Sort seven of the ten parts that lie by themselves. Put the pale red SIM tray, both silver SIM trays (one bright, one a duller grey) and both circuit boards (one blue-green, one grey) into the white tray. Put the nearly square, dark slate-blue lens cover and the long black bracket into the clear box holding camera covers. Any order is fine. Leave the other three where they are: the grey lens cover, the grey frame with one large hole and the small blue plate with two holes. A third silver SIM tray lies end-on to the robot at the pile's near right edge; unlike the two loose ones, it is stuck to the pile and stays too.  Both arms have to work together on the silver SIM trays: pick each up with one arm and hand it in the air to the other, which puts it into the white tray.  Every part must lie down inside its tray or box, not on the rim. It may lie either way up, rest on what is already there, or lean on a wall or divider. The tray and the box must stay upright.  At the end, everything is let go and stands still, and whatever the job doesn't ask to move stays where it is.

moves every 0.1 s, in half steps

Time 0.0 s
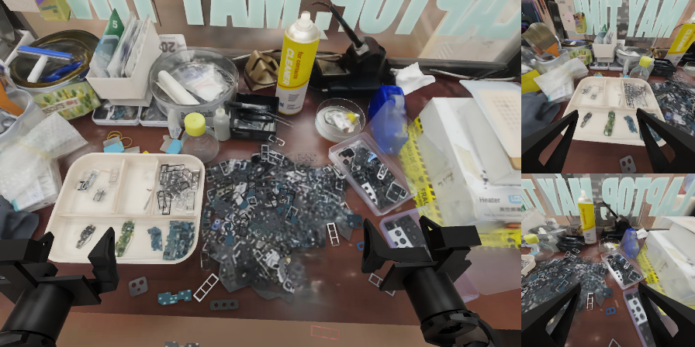C563 R558609285495536593600500505089e560596125 L436612279495539592600499506089e449597121

R497500497493490496500 L503500497494510503500
R494498495488482492500 L507498493488520508500
R491498489478466485500 L507498490477538514500
R489492488472454480500 L509490490471550517500
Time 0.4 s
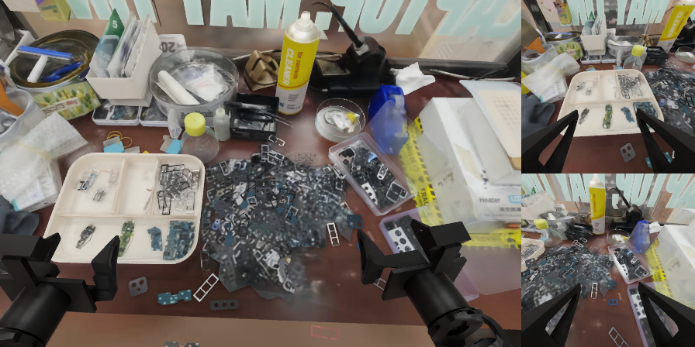C563 R555612282483547586598498521089e570596127 L438614278507549587600502491089e439596122

R487490485463440475495e695480571 L512490487463564520495e286480557
R485492481456428468495e735460608 L513490482453578525495e237458591
R479492473447416463495e771434648 L519494474443594530494e192426631
R474496466437402459500e808392699 L521494468432608536500e145378683
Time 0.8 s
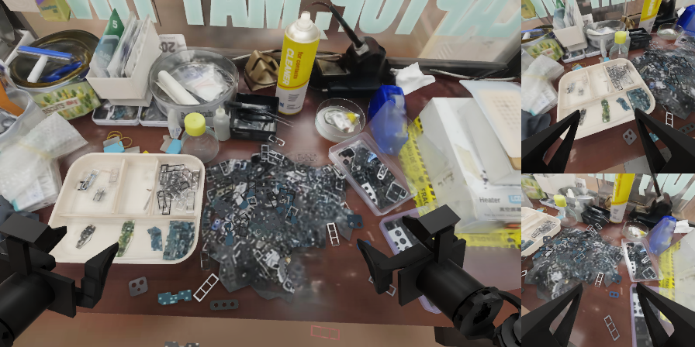C563 R552612281468560573589494544083e591594136 L440613277523560577594506467083e417595129

R474496457433388452500e846334752 L522494461428624543496e120330728
R481498450428374443500e853288802 L516496452423640552500e110286772
R486500441437356429495e844252820 L507498444432658566500e119250792
R497504432447342419495e823232831 L494500435442674579500e139230802
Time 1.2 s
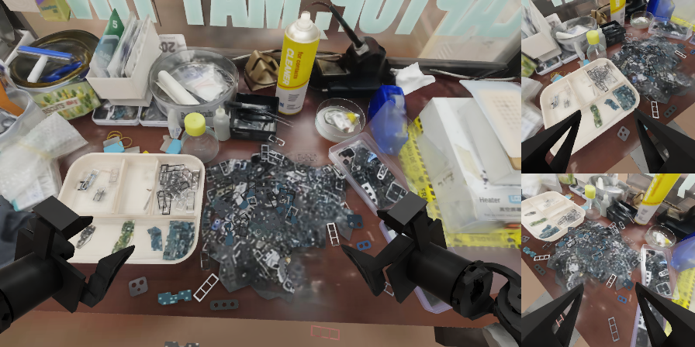C563 R543610280454567558574494567079e609589150 L449611278539566564582507443080e397590141

R512508424457326407500e792224833 L481504426449690592495e169224805
R528514415467312397500e758228826 L465508417458708603495e206228803
R544520407475298388500e719242815 L449512410464716611500e245242793
R569524412476316392500e688258778 L428518410468704609500e279258764
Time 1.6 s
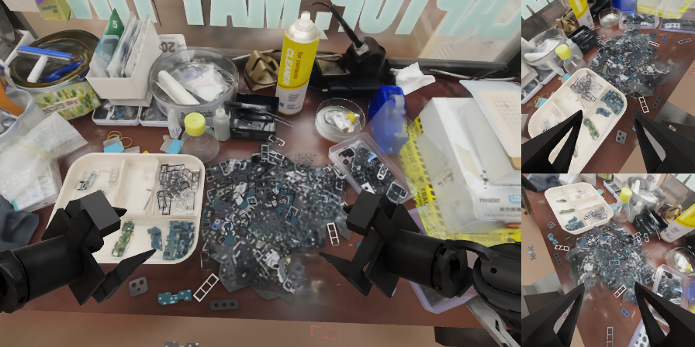C563 R531607278444572541550489586078e624581168 L460608278551570549560512421076e380582157

R583530408484304383500e653280763 L410522405476718619500e318278751
R593534403493290377495e620302749 L398526402485732627500e354302741
R597536402501276371495e587326741 L392528399491744632500e388326731
R603538402506268368500e562346729 L385530398497752637495e414346719
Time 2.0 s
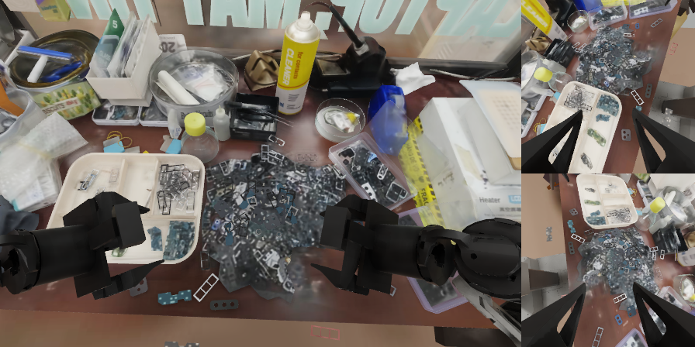C563 R525607275442577526520483596073e632572183 L466607276556576534530520407075e369572171

R606538401513260366500e540366720 L379532398503758640495e436364710
R610538405515262368500e524380706 L373532401507756638500e453378695
R613538411519266369500e511394693 L372532406510752638500e468392684
R618538418521278373500e503404678 L367532412511738634500e475402667
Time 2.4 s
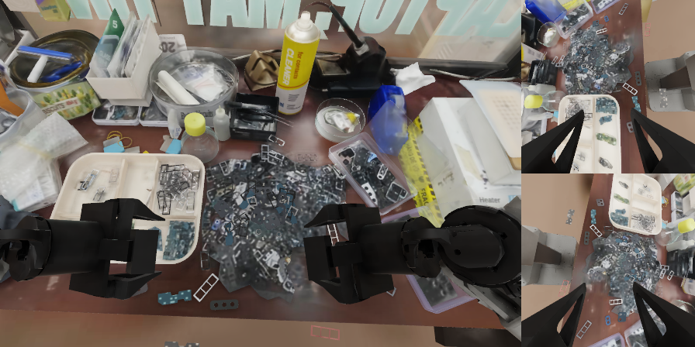C563 R523607270446583510485479596073e635565195 L468607272555582517493525403071e365565183

R620536428521292379500e498412663 L366532419512724627500e483412652
R620534439520314386500e494424640 L364530430513702620500e489426631
R621530453519336396500e493436621 L366526443511680610500e494438611
R616524468518360409500e492448598 L372522457510652599500e497450589
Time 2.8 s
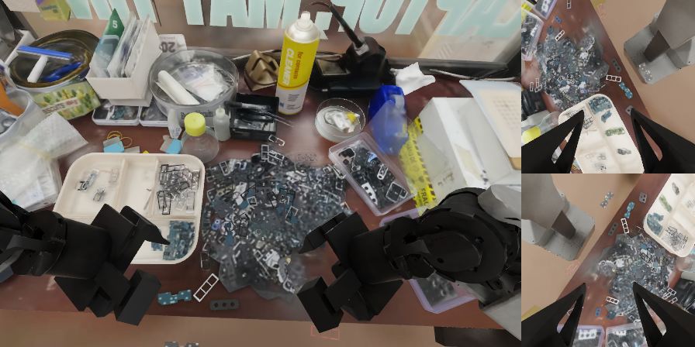C563 R526610262463593494441482579073e636560205 L465610265539592498445521419071e363559193

R607516484517388421500e494456578 L383516475511622583500e498460571
R585506502516420441500e496466558 L405506492510588563500e498470550
R556494513512452463500e498476538 L438496506508550539500e499480531
R521488519508482485500 L481490512506514511500
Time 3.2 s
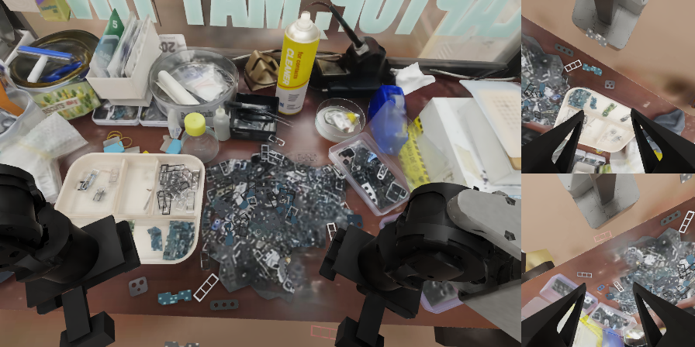C563 R539612261496600491412501547073e635555213 L451611263504600492411500453071e363554201

R499490510 L500496503
R497496500 L500504492
L498504490
L498504490
L498504493
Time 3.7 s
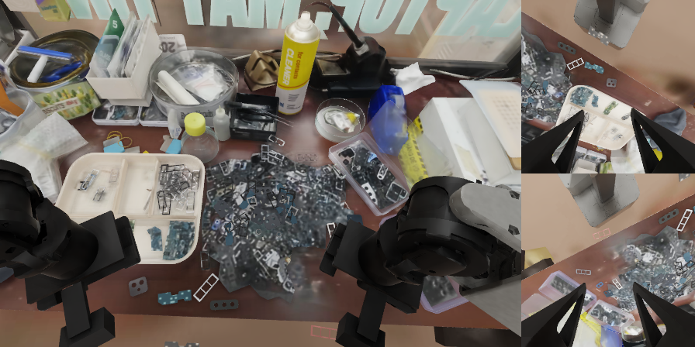C563 R539612262497600492411501546073e635555214 L451611264505600493412501453071e363554201

L500502494
hold
hold
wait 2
R483508498500494500500 L486514501501492501500
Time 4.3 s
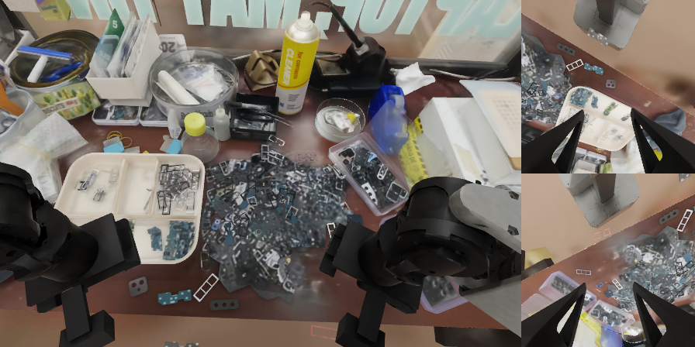C563 R538612262497600492411501546073e634556215 L451611263505600493412501453071e362554200

R466518493501490501500 L473528500503484503500
R430530488504480501500 L452546497503472506500
R409538485504474501500e439536550 L439558496505466507500
R390544481504468501500e424540560 L436560496505466507500e476478464
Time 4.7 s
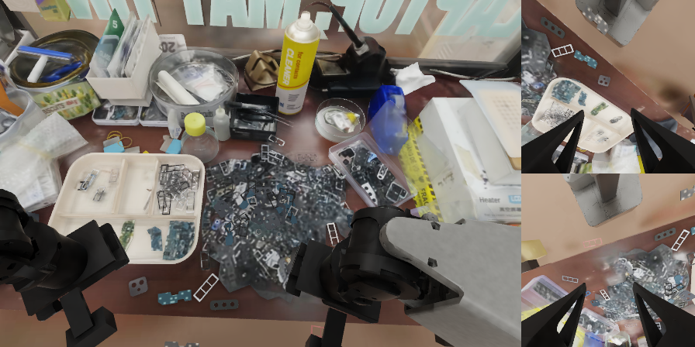C563 R526620257499600493405501532073e626562220 L443620263503600497422501437071e359553195

R386538491507466501500 L442554493505468507500e479480467
R384538497507468501500 L456536498503478506500
R382542487504468501500 L471520506504484501500
R387546481504468501500e406528553 L486512501501492501500
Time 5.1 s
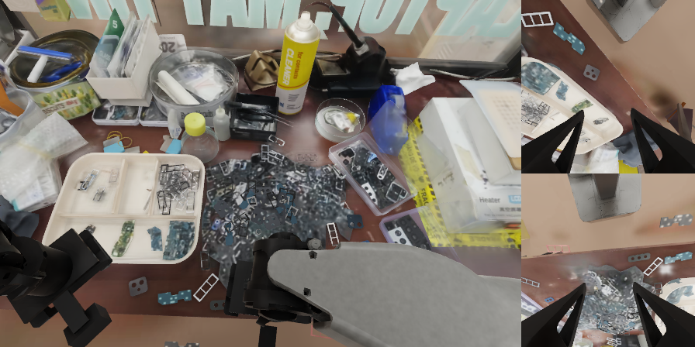C563 R505629255500600497401500510073e610570229 L435627262501600500432501427071e356550190

R392546483504468501500e409520553 L496506499
R418540498506476500500
R438536509507484501500
R467538500501492501500
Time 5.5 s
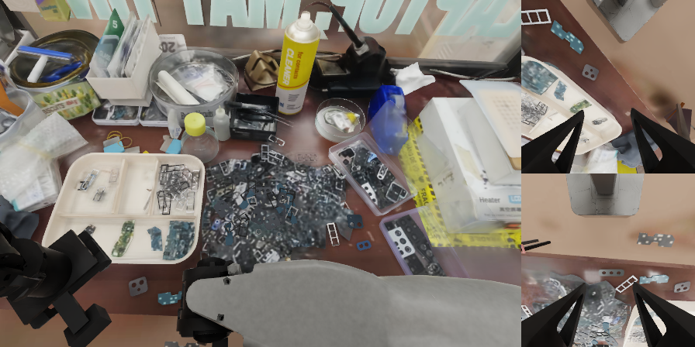C563 R490637253500600500400500494073e597574235 L435627262500600500432500426071e356550190

R491538498e489500509
R500528500e496494510
R502516504
R498502511
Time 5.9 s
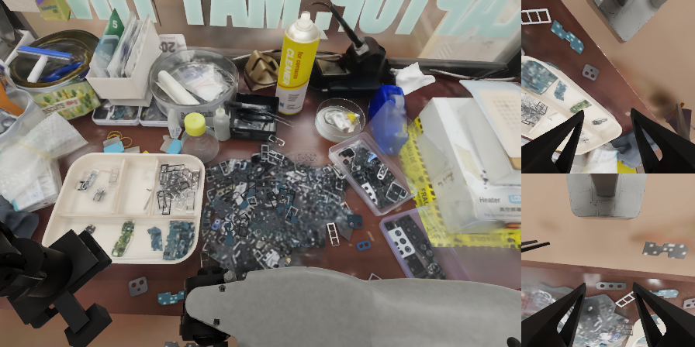C563 R490643252501600499400501493073e596574235 L435627262500600500432500426071e357550190

R498498509
R497498506
R497498503
R497498503
R496498504
R497498503
hold
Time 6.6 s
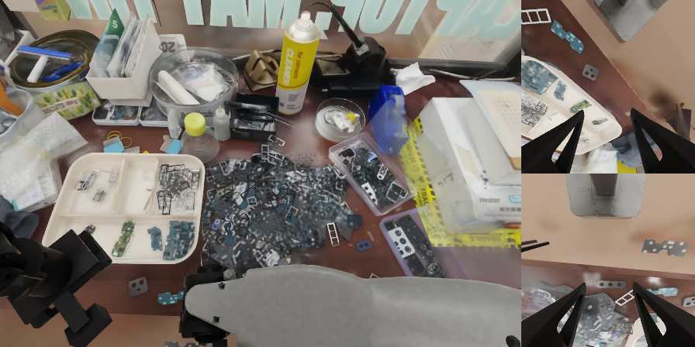C563 R490643252501600499400500494073e596574236 L435627262500600500432500426071e357550190

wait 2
R500502503
R499506504
R497508506
R497508506501502499500
R496508504
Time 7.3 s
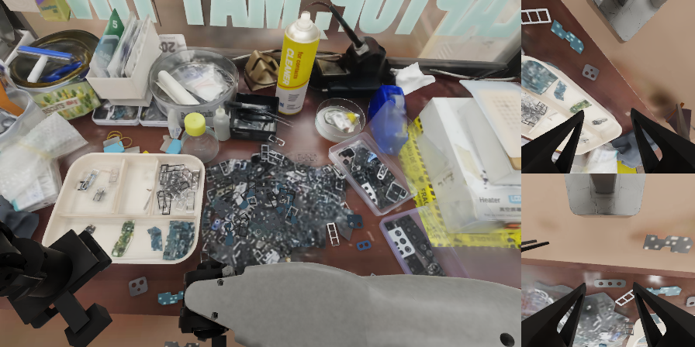C563 R489644254501600500400501495073e595574236 L435627262500600500432500426071e357550190

R496510502
R497510500
R500510500
R501510499
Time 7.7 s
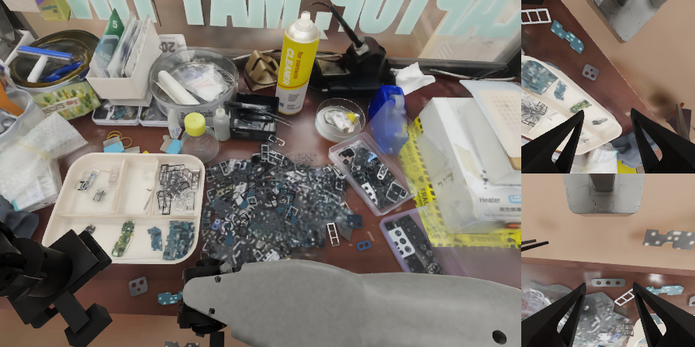C563 R489645255501600500400501495073e594574236 L435627262500600500432500426071e357550190

R503510497
R500510494
R500512494
R500512494
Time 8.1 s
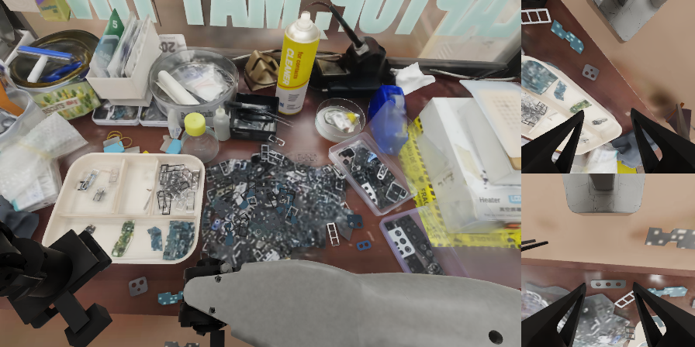C563 R489646255501600500400501496073e594575236 L435627262500600500432500426071e357550190

R500500500
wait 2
R500504497
R500506497500500500492
R501506499500500500492
R499504499500500500474
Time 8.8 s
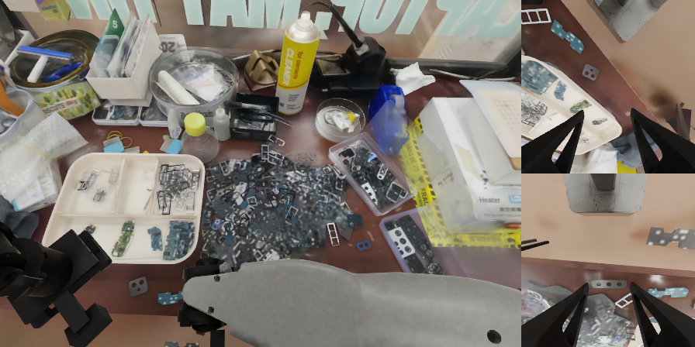C563 R489646255502600500400502495060e594575236 L435627262500600500432500426071e357550190

R499504499500500503478
R499504499500500503489
R500504497500500500493
R501504496500500500493
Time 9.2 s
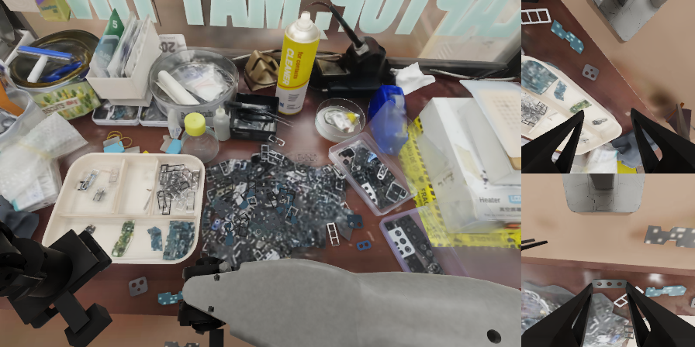C563 R488646256500600501400500495051e594575236 L435627262500600500432500426071e357550190

R503504497500500500493
R503494497
R501484496
R500460497
R501438501
R500452506
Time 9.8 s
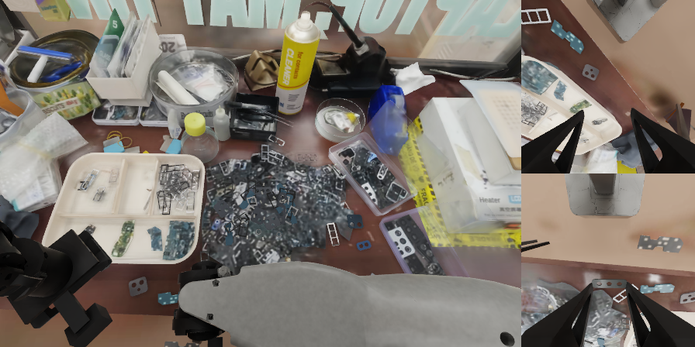C563 R488640254500600500400500494051e594574236 L435627262500600500432500426071e357550190

R501474514
R503494508
R504498501
hold
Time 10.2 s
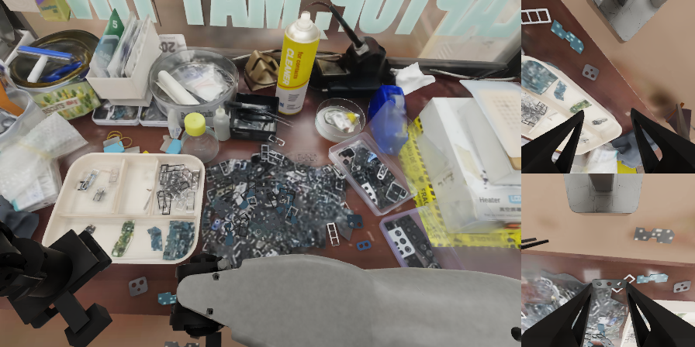C563 R488638255500600501400500495051e595573237 L435627262500600500432500426071e357550190

hold
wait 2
R515498513500506500490 L514500491500510500500
R532496527500512500490 L530500479500520500500
R562494548500524500490 L557502458499538499500
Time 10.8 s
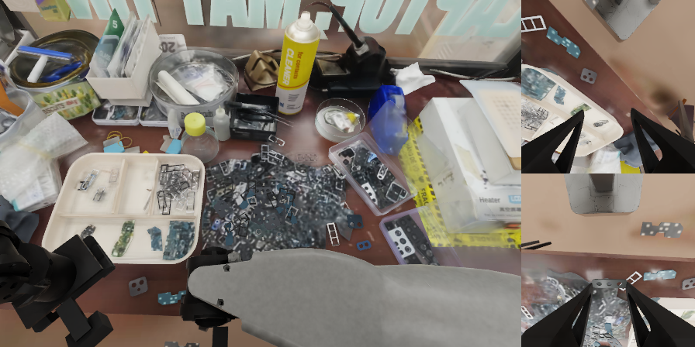C563 R492638258500600500400500501051e598571237 L437628260499600500426499432071e357552191

R581492563500532500490 L582502445500550497500
R604490579501538499490e573460488 L602502436500562497506
R616490584500540497490e576456485 L611500431500568497506
R623488593500544497490 L609498434498564496507
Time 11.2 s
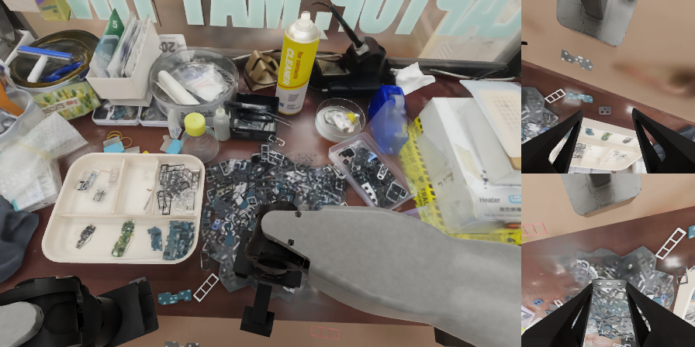C563 R511636272501600499404501527051e611565234 L455630246499600499405499470076e362558194

R624486599501546499490 L601496443501558496500
R622488592501544499490 L577504457501548499505
R620490588501542499490 L562512464501538499500
R620490588501542499490 L539520481500522497500
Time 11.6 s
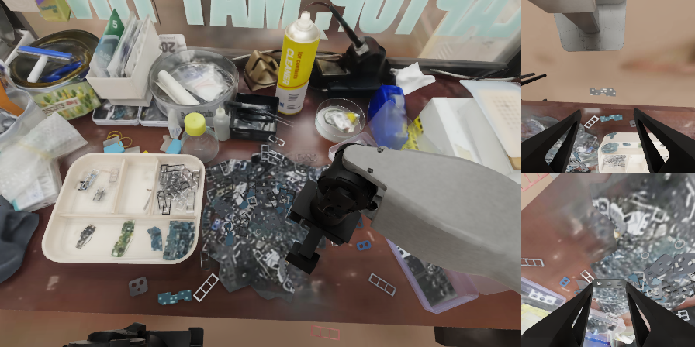C563 R534633290501600499416501555051e621558230 L470632237500600500400500500080e369565198

R620488590501544499490 L518526492499510499500
R620486590501544499490 L503524500
R619486589500544500490 L497518500
R607492581500540500490 L501510496
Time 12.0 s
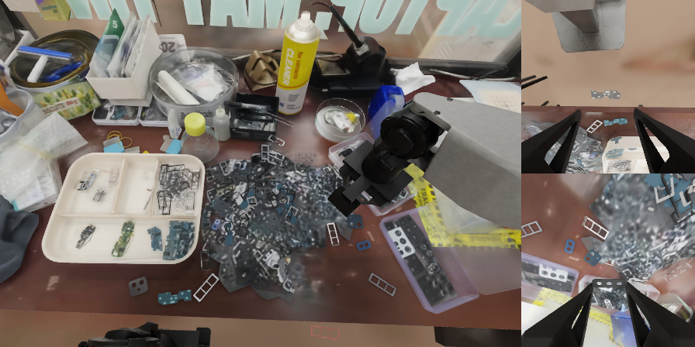C563 R557631307500600499437501578051e626554228 L471635237500600500400500502081e371567198

R597498575501536499490e503500497 L501504496
R563522549501524499490e491514498 L501502496e496492510
R535550527500514500490 L501500496e496490510
R504562501
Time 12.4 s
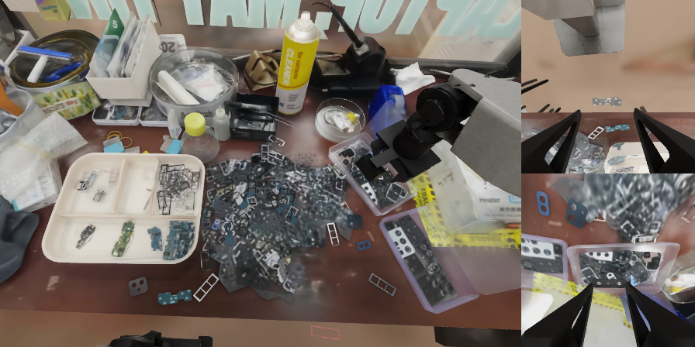C563 R572634318501600500452501587051e626554228 L472636235500600499400500504081e371566199

R488554492 L499494510
R486530498
R490516502 L500502494
R497506506
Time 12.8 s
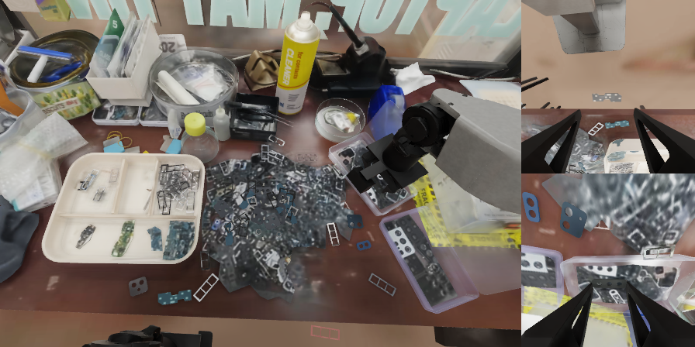C563 R570641316501600498451502587051e624557228 L472636236500600499400500503081e371566199

R497502503
R494500503
R493500502
R494500503
R493500505
R493500502
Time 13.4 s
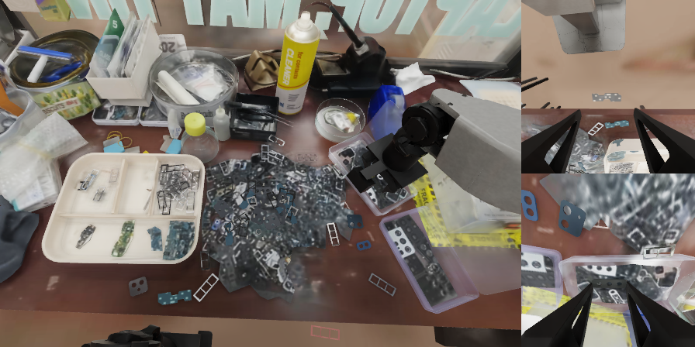C563 R570641316501600499451502587051e624557228 L471635237500600499400500503081e371566199

hold
hold
hold
R500498500500500500514 L501510501
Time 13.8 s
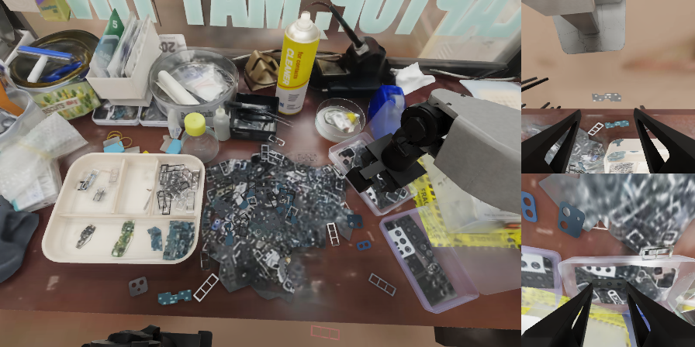C563 R569641317501600499450501587052e624557228 L472636236500600499400500503081e371566199

R500498500500500500514 L501522501
R501484501500500500511 L501528501
R501468501 L500528503
R501456501 L506528500
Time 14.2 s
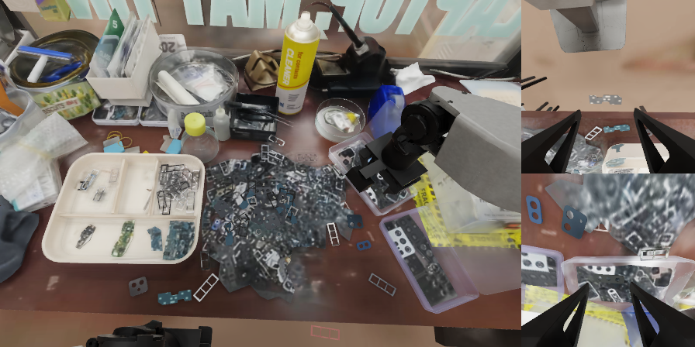C563 R569638316501600499450502586063e624557228 L471640238500600500400500502081e371567199

R504452504 L504530498
R506458503 L503524497
R506466500 L501518499
R504482498 L501510499
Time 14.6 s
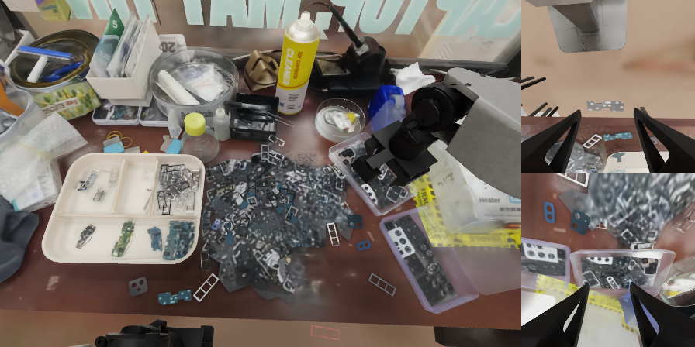C563 R569631317501600499450501586063e626554228 L471644238500600499400500502081e372568199

R504492498 L501504499
R504498498 L503502497
R504500498 L503502497
R504500496 L503502497
R504500498 L503502497
R504500498
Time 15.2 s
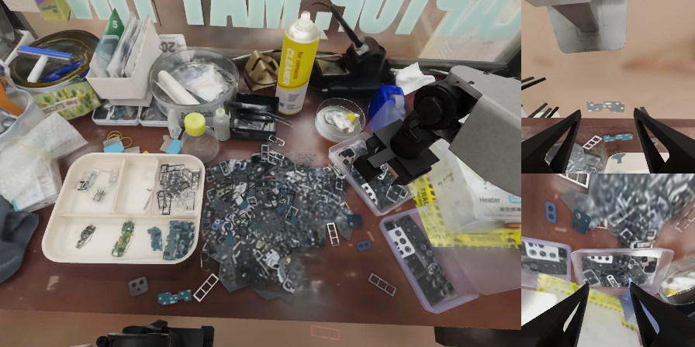C563 R569630317501600499450501587063e627554228 L471644238500600499400500503081e372568199

hold
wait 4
L501502499503502500500
L501506499
L504508496
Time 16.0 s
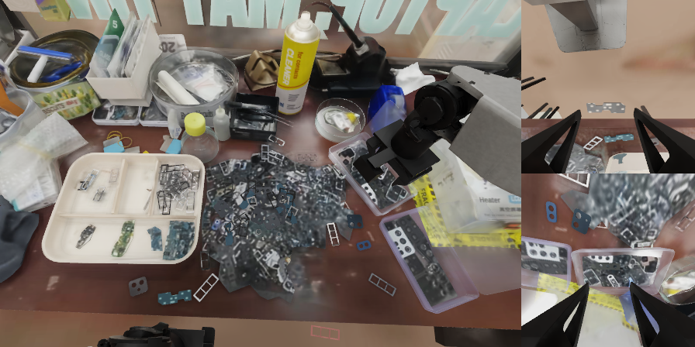C563 R569630317501600499450501587063e627554228 L472645238500600501400500504081e372569198

L504508496
L503508500
L501508501
L499508501
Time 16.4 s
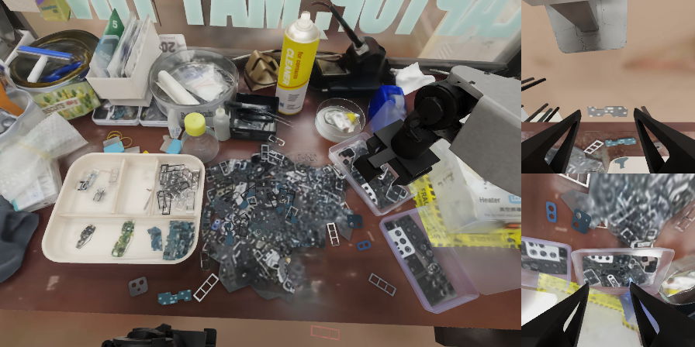C563 R569630317501600499450501587063e627554228 L472646237500600500400500504081e373569198

L500508500
L500508500
L500500500
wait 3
L500504500500500500490
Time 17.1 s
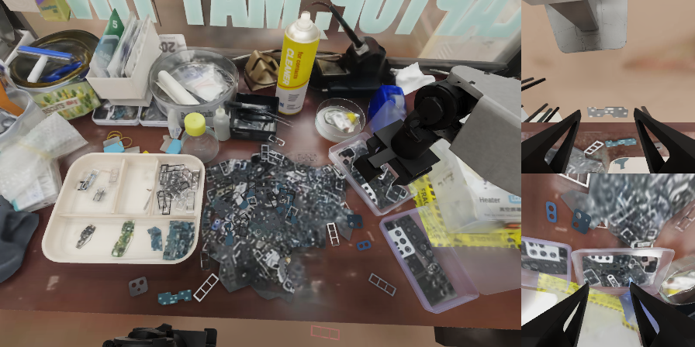C563 R569630317501600499450501587063e627554228 L472647237500600501400500504079e373569198

L500506500500500500490
L500504500500500500473
L503504500500500497479
L504504498499500499489
